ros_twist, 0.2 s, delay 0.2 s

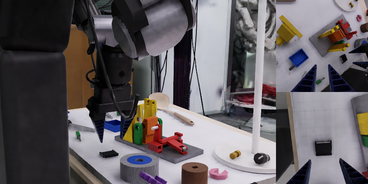R 151 -3 56, 1 25 -97, 100 0 1, 55. L 256 209 207, 28 -55 -79, -39 -82 43, 23. Camera -261 -909 385, 47 86 -21, 88 -48 0

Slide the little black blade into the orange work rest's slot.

right_twist: {linear: {x: 0.001, y: -0.001, z: -0.005}, angular: {x: 0.00, y: 0.00, z: 0.00}}
right_gripper: {position: 0.056}
left_twist: {linear: {x: 0.006, y: -0.028, z: 0.003}, angular: {x: -0.14, y: 0.10, z: -0.05}}
left_gripper: {position: 0.024}
